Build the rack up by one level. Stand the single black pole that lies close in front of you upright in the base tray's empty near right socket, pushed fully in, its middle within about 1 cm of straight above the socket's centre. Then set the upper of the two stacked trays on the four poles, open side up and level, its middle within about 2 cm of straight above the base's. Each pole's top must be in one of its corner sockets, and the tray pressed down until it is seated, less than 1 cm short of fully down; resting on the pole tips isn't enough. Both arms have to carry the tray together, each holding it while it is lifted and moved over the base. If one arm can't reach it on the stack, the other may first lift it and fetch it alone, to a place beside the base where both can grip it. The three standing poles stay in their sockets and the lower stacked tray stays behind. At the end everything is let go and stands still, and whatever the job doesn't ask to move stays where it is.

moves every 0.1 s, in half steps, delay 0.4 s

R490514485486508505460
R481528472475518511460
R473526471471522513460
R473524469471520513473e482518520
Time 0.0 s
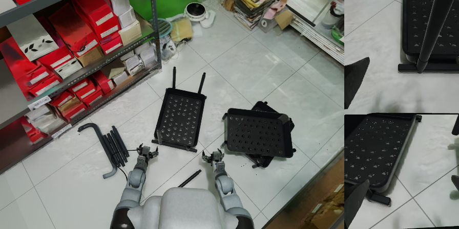C567 R572838333490559580599501511101e598783185 L470839340517558579598500479102e441785191

R473524471471520515485e561504544
R477526470471518511493
R475528470473516509500
R471528469473518511500
R474530466471518511500e509516547
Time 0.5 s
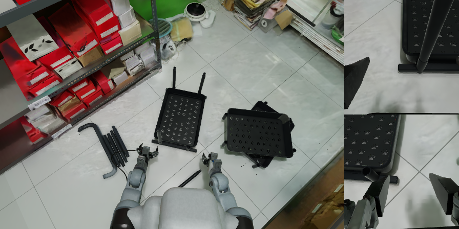C567 R567847324495577563599514490048e593786189 L470839340517558579598500479102e441785191

R475532468469518511500e499518546
R481530472471520511500
R477532470471520513500
R479534468469520511500e475518535
R483532470469522511500e488514541
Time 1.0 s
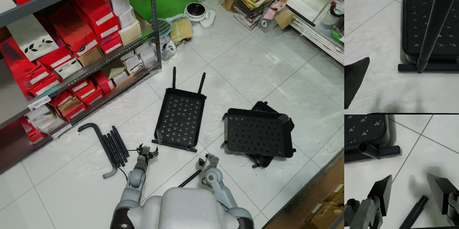C567 R561854315495591541593518469047e599789200 L470839340517558579598500479102e441785191

R479532470471522511500
R479534468471520511500
R479534468469522511500e502508540
R483534468469522511500e533500549
R487534467469520509500
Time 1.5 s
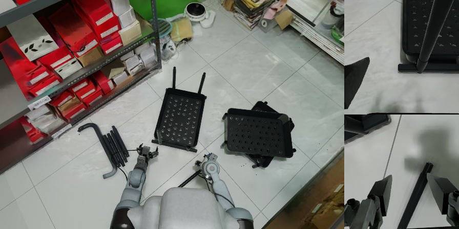C567 R554862307490598516583517447047e594794209 L470839340517558579598500479102e441785191

R482536464469520511500
R484536465471518509500
R480536462471518509500e532492541
R469534457479514506500e523494524
R463532453486508503500
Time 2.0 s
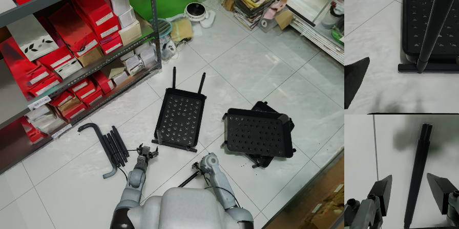C567 R548870298478597492569510429047e597795219 L470839340517558579598500479102e441785191

R462522458490504503500
R458520458494502501500e512496503
R453520454e520492502
R453520451
R464512465
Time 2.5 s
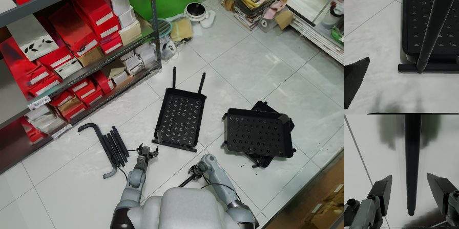C567 R539877288471593478561501421047e601793224 L470839340517558579598500479102e441785191

R467510469e508496503
R471510475e515494511
R475508476
R478506482
R480506484
